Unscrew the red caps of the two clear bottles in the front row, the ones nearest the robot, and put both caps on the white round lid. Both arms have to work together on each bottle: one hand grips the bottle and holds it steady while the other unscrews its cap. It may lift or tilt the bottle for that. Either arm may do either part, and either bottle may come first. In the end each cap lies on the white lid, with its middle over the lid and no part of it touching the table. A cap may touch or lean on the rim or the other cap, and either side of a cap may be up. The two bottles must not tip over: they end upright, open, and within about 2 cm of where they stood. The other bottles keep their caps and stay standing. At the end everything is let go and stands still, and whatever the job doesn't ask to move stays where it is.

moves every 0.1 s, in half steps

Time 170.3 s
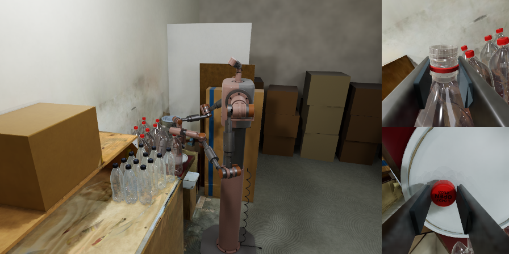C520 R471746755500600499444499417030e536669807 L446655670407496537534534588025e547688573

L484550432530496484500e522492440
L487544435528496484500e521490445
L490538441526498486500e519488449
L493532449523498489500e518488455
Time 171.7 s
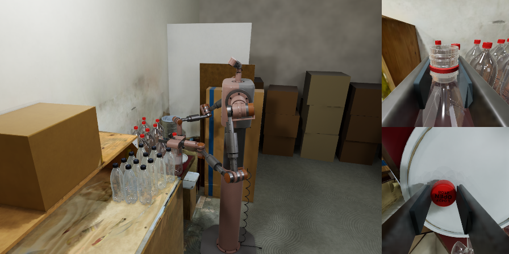C520 R471746755499600499444499417030e536669807 L443668652406500534534500594025e553685556

R500508500 L502510500
R502508500502500498490 L500508500
R502508500e506510483 L500508500
R500506500e510512484 L500508498
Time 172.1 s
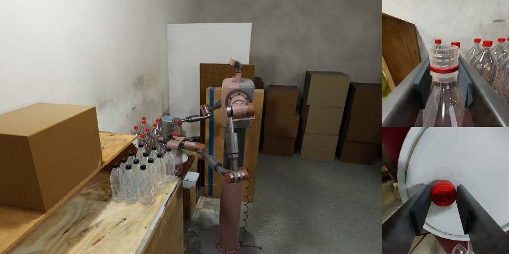C520 R471747755500600499444500417030e537669805 L443669652406500534534500594025e554685556

R502506498 L502506500
R500504498 L502506500
R500504500 L500506500
R500504500 L500506500
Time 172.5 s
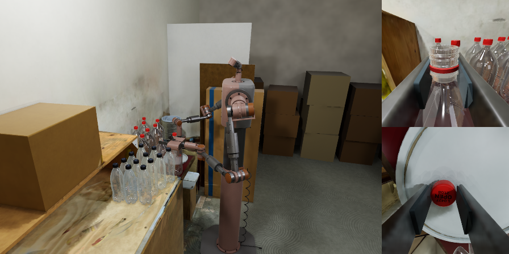C520 R471748755500600499444500417030e537670804 L443670652406500534534500594025e554685556

R500506500 L500504500
R502506500 L500504500
R502504500 L502504500
R500504500 L502504500
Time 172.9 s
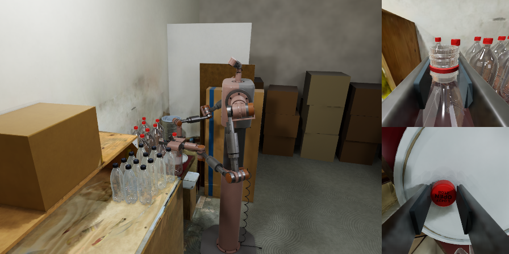C520 R471749755500600499444500417030e538670804 L443671652406500534534500594025e555685556

R500504500 L500506500e491496493
R500504500 L500506498e491496493
R500506500 L500504500
R500506500e505506489 L500504500
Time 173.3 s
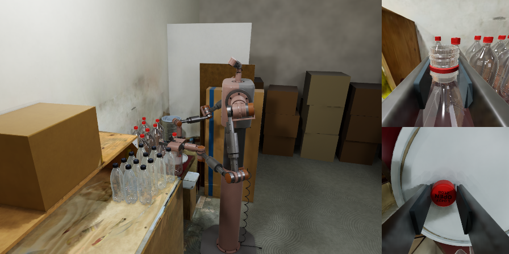C520 R471750755500600499444500417030e538671804 L443672651406500534534500594025e554684555

Re503506490
hold
hold
hold
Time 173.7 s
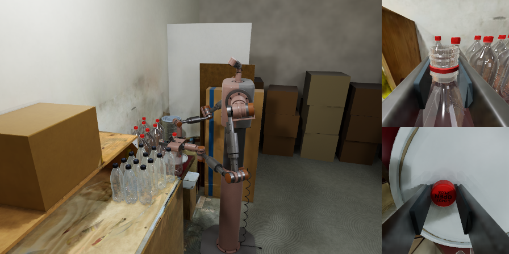C520 R471750755500600499444499417030e538671803 L443673651406500534534500594025e554684555

R502500500502500500515 L500500500502498500521
R500500500502500500515 L500500500502500500521
R500500500500500500512 L500500500500500500507
hold
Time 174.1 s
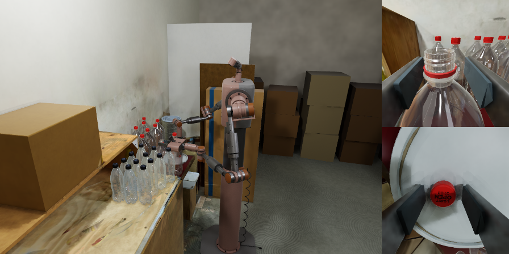C520 R471750755500600500444500417044e538671802 L443673651406500534534499594046e554684556

hold
hold
R500496500 L500496500500500500520
R500490500 L500492500500500500520
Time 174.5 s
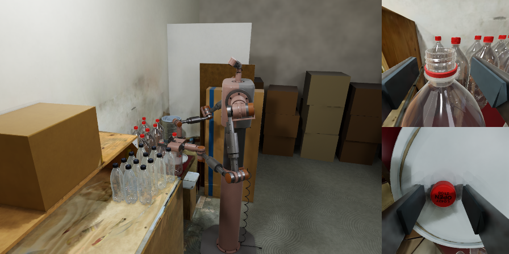C520 R472750755501600500444500417044e538671803 L443672651406500534534500594063e554684555

R500482500500500500508 L504484499500500500517
R500474498500500500508 L506476497500500500512
R498470500 L506472497
R498470500 L508470497
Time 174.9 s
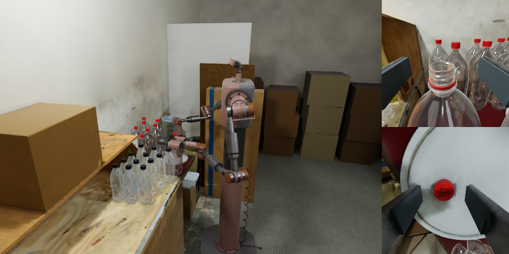C520 R472745754501600500444501417052e538671803 L444668651406500534534500594077e554684555

R498470500 L508470499
R498470500 L508472499
R498470500 L506472499
R498470500 L506472497
